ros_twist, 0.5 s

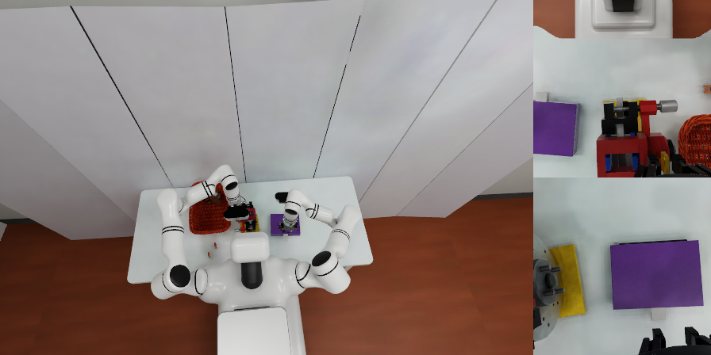R 271 -162 134, 4 0 -100, -5 -100 0, 29. L 340 60 202, 0 -4 -100, -2 100 -4, 21. Camera -178 -34 1420, 50 -3 -87, -7 -100 0

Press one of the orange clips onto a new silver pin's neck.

right_twist: {linear: {x: 0.000, y: 0.000, z: 0.000}, angular: {x: 0.00, y: 0.00, z: 0.00}}
right_gripper: {position: 0.030}
left_twist: {linear: {x: -0.080, y: 0.130, z: 0.003}, angular: {x: 0.03, y: 0.10, z: 0.05}}
left_gripper: {position: 0.020}
